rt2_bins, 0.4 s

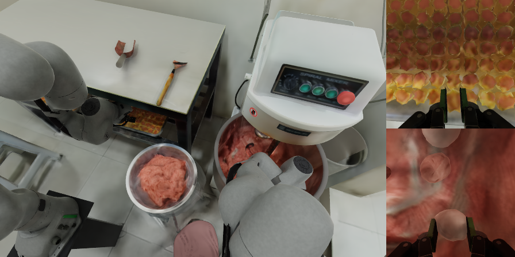R 330 -344 413, -5 2 -100, -59 -80 1, 44. L 508 428 527, 46 5 -89, 0 -100 -6, 21. Camera 40 -43 1353, 51 12 -85, 24 -97 0

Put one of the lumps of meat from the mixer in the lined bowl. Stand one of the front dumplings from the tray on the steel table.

0 129 130 140 128 128 128 127 126 129 133 132 127 129 193
